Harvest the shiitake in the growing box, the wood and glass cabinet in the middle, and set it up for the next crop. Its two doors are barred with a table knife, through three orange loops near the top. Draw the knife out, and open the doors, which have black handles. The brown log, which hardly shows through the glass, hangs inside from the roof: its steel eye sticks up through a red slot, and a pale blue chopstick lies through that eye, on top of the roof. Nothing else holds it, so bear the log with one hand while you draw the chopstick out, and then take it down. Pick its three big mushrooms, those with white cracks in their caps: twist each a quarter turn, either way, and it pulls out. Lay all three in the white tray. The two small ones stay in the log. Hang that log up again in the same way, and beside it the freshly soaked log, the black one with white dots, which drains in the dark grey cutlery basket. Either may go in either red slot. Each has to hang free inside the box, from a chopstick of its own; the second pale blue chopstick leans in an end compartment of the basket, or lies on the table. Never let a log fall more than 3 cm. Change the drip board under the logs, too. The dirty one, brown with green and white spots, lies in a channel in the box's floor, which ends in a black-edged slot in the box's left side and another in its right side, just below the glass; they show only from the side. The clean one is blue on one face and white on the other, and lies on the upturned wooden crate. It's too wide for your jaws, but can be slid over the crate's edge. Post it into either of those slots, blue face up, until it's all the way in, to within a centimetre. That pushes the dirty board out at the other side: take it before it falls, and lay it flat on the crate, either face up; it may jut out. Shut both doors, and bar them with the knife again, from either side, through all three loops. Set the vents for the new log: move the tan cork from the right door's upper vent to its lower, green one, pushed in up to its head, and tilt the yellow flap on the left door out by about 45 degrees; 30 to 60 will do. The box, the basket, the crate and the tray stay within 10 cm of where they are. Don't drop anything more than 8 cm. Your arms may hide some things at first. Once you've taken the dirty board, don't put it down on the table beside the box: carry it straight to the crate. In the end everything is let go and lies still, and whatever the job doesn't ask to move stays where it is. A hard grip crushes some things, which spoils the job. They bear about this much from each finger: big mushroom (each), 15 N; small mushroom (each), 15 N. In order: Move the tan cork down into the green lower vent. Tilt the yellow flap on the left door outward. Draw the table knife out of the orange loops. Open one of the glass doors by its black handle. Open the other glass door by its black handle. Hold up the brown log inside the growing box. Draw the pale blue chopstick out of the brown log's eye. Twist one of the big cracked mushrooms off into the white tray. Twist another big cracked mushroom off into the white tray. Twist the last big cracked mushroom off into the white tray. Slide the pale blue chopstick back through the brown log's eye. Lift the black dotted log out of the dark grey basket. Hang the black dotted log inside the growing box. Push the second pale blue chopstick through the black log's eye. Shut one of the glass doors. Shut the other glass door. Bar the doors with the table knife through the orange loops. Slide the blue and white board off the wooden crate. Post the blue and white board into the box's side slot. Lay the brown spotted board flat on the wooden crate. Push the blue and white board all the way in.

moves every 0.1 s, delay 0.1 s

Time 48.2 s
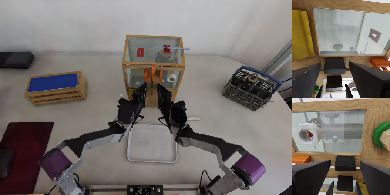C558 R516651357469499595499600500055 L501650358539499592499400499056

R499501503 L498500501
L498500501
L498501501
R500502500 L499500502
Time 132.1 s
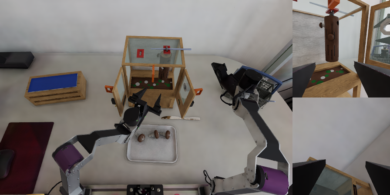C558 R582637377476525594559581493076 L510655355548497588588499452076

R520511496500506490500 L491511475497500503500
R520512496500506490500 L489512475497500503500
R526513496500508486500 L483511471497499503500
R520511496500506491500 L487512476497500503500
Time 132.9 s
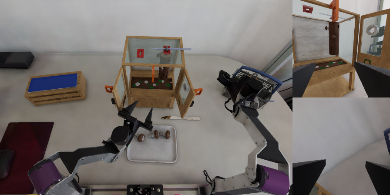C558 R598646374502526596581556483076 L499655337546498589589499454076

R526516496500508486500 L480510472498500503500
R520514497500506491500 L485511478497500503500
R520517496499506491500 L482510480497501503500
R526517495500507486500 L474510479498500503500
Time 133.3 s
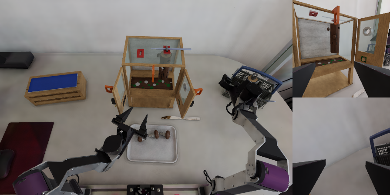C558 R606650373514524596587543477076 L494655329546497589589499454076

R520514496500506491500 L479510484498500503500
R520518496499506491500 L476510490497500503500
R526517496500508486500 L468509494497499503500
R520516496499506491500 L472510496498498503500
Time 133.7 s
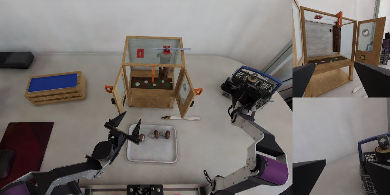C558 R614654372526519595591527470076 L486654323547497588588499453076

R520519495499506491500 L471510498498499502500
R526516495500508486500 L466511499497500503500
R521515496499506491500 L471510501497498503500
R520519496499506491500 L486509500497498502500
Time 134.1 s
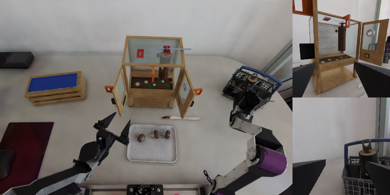C558 R623660371537514592592512462076 L475654323546497589589499454076

R526518495500508486500 L496510499497499502500
R520517495499506491500 L499512499497500503500
R518519497499505493500 L499512499497500503500
R520512499500506491500 L499512499496500503500
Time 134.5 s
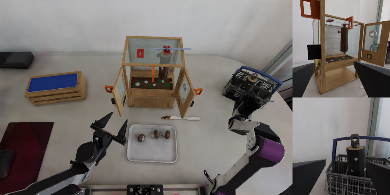C558 R630665370545507589589499455076 L473654323545496589589499455076

R522514499500506491500 L499512499496500502500
R515511499500504494500 L499512499497500502500
R511506504 L500512500497500503500
R509502508 L499512499496500503500
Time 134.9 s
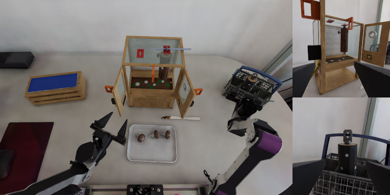C558 R636669370551502586586490450076 L473654323545496589589499455076

R509499508 L499513499496500503500
R508501507 L499512499497500503500
R507501506 L500512500497500502500
R506501506 L500512500497500502500
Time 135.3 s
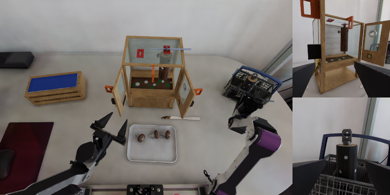C558 R638669373551502586586490449076 L473654323545496589589499455076

R507501506 L500513499496500503500
R506501505 L499512499496500503500
R505501502 L499512499496500503500
R503501501 L499511499497500503500
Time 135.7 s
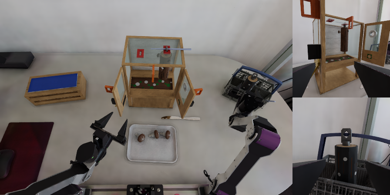C558 R640669375551501586585490449076 L473654323545496589589499455076

R502501500 L499512499497500503500
L500512499496500502500
L500512499496500503500
L499511499497500503500
L499512499497500502500
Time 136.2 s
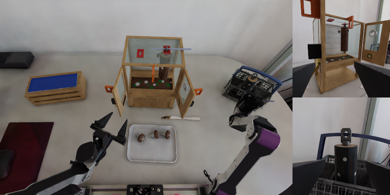C558 R640669375552501586585490449076 L473654323545497589589499455076

L500512499497500502500
L500512499496500503500
L499513500496500503500
L499512499496500503500
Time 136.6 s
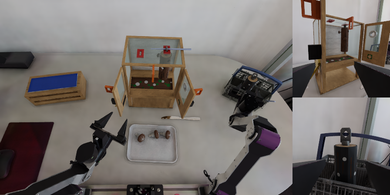C558 R640669375552502586585490449076 L473654323545496589589499455076

L499512499497500503500
L500511499497500502500
L500511499497500502500
L500512499496500503500
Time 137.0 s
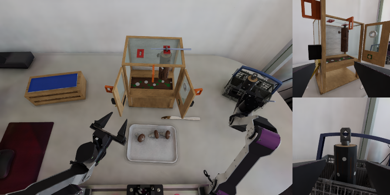C558 R640669375552502586585490449076 L472654323545496589589499455076

L500512499496500503500
L500512499497500503500
L500512499497501503500
L500512499496501502500
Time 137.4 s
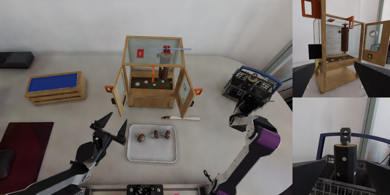C558 R640669375552502586585490449076 L472654323545496589589499455076

L500512499496500502500
L499511500497500503500
L499512499497500503500
L499512499497500503500
L500512499496500503500
L499511499496500502500
L499512499497500502500
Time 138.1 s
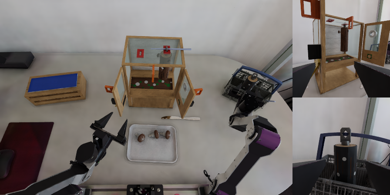C558 R640669375552502586585489449076 L473654323545497589589499455076

L499512500497500503500
L500512499496500503500
L500512500496500503500
L500512499497500503500
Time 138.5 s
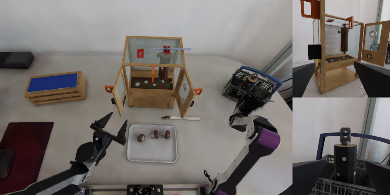C558 R640669375552502586585489449076 L473654323545497589589499455076

L499512499497500502500
L499512499496500502500
L500512500496500503500
L500512499497500503500
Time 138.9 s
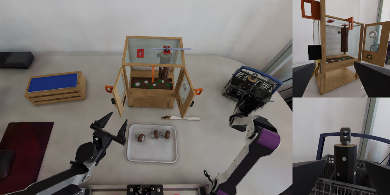C558 R640669375552502586585489449076 L473654323545496589589499455076

L499513499497500503500
L499512499496500503500
L500512499496500503500
L500512499496500502500
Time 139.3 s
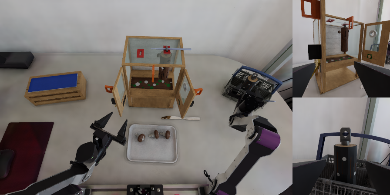C558 R640669375552502586585489449076 L472654323545497589589499455076

L499511499497500502500
L500512499497500503500
L500512499497500503500
L500512499497500502500
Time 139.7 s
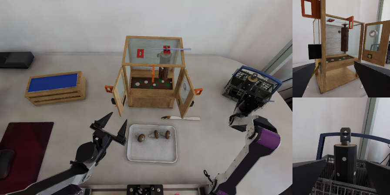C558 R640669375552502586585489449076 L472654323545496589589499455076

L500511499497501502500
L500512499496501503500
L500513499496500503500
L499513500496500503500
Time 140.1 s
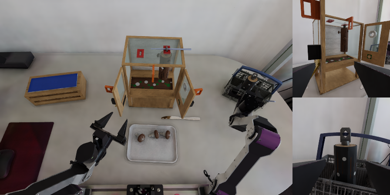C558 R640669375552502586585489449076 L473654323545496589589499455076

L499512499496500503500
L499512499497500503500
L500511499497500502500
L500511500496500502500
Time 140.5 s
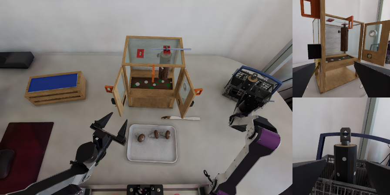C558 R640669375552502586585489449076 L473654323545496589589499455076

L499512499496500503500
L499512499497500503500
L500512499497500503500
L500512499497500502500
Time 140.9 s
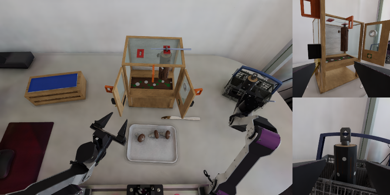C558 R640669375552502586585489449076 L473654323545497589589499455076

L499512499496500502500
L499512500496500503500
L500512500497500503500
L500512499497500503500
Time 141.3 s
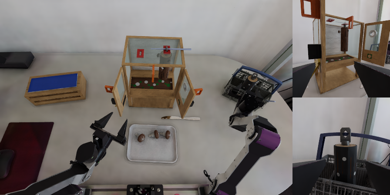C558 R640669375552502586585489449076 L473654323545496589589499455076

L500512499496500503500
L499512499496500503500
L499512499496500502500
L499511499497500502500
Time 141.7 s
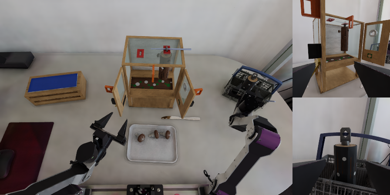C558 R640669375552502586585489449076 L473654323545497589589499455076

L500511499497500503500
L500512499497500503500
R505500509500502499500 L499512499497500502500
R509500515500504499500 L500512499496500502500
R509500517500504499500 L500512500496500503500
R504499513 L500512499497500503500
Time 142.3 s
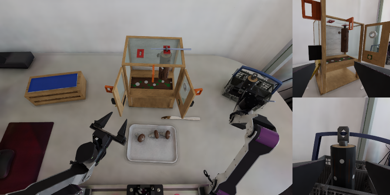C558 R643669378555501584583489446076 L472654323545496589589499455076

R504499510 L500512499496500503500
R505500509 L500512499496500503500
R505500508 L500512499497501503500
R504500507 L500511499497501502500
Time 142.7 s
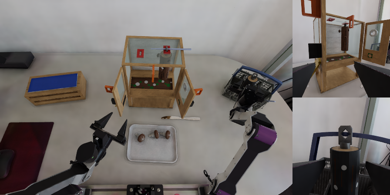C558 R645669382555501583583488445076 L472654323545497589589499455076

R504500507 L499512499497500502500
R504500507 L499512499497500503500
R504500507 L500512499496500503500
R503500504 L499512499496500503500
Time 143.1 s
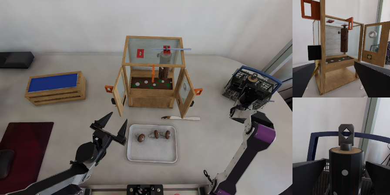C558 R646669385555501583583488445076 L473654323545496589589499455076

R501500502 L499512499496500503500
L499512499497500502500
L500512499497500502500
L500512500496500503500
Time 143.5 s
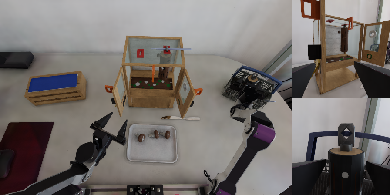C558 R647669385555501583583488445076 L473654323545496589589499455076

L499513500496500503500
L499512499496500503500
L499512499496500503500
L500511499497500502500
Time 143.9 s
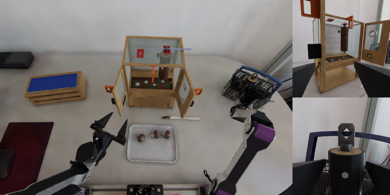C558 R647669385555501583583488445076 L473654323545497589589499455076

L500511499497500502500
L500512499497500503500
L499513500496500503500
L499512500496500502500
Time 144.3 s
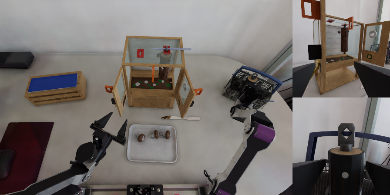C558 R647669385555501583583488445076 L472654323545496589589499455076

L499512499497500503500
L500512499497500503500
L500512499496500502500
L500512499496500503500
L499512500497500503500
L499512499497500503500
L500512499496500502500
L500512499496500503500
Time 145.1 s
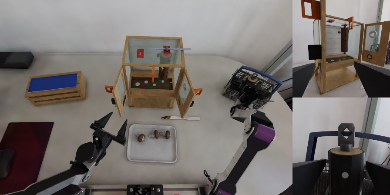C558 R647669385555501583583488445076 L472654323545496589589499455076

L499512500497500503500
L499513499496500503500
L500512499496500502500
L500512499497500502500
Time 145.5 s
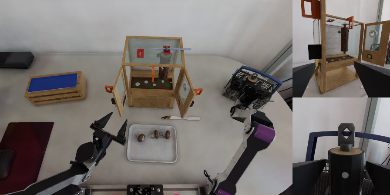C558 R647669385555501583583488445076 L472654323545497589589499455076

L500512499497500503500
L500512499496500503500
L500512499496500503500
L500512499497501503500
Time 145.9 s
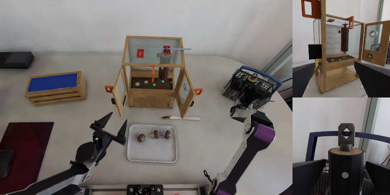C558 R647669385555501583583488445076 L472654323545497589589499455076

L500512499497501502500
L500512499496500502500
L499512500496500503500
L499512499497500503500
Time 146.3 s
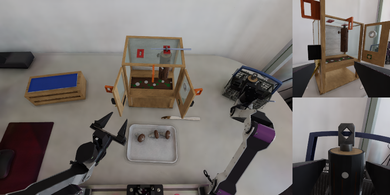C558 R647669385555501583583488445076 L473654323545496589589499455076

L499512499497500503500
L500512499496500503500
L500512500496500502500
L499512499497500502500
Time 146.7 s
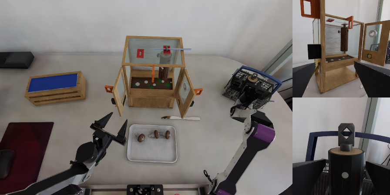C558 R647669385555501583583488445076 L473654323545497589589499455076

L499512499497500503500
L500512499496500503500
L500512499496500503500
L499513500496500503500
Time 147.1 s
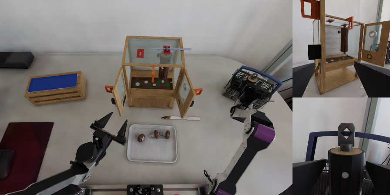C558 R647669385555501583583488445076 L473654323545496589589499455076

L499512500497500502500
L499512499497500503500
L499512499496500503500
L500512499496500503500
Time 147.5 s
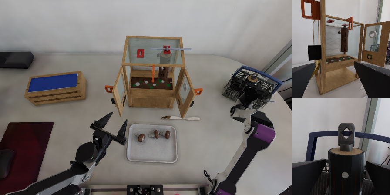C558 R647669385555501583583488445076 L473654323545496589589499455076

L500512499497500502500
L500512499497500502500
L499512500496500503500
L499512500496500503500
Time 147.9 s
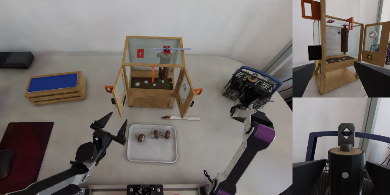C558 R647669385555501583583488445076 L473654323545496589589499455076

L499512499497500503500
L499512499497500502500
L500512499496500502500
L500511499496500503500
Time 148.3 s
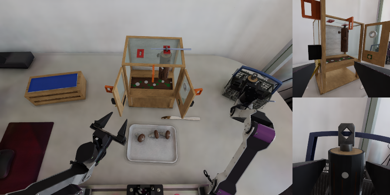C558 R647669385555501583583488445076 L473654323545496589589499455076

L500511499497500503500
R500500500500501500460 L499511499497500502500
R500500500500501500460 L499512499497500503500
R501500499500501500460 L500512499497500503500
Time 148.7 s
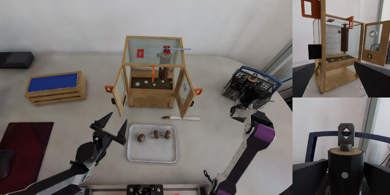C558 R647669385556501583582488445056 L472654323545496589589499455076

R500500499500500500460 L500511499496500502500
R500500500500500500460 L500511499496500502500
R500499500500500500460 L500512499497500503500
L500512499497501503500
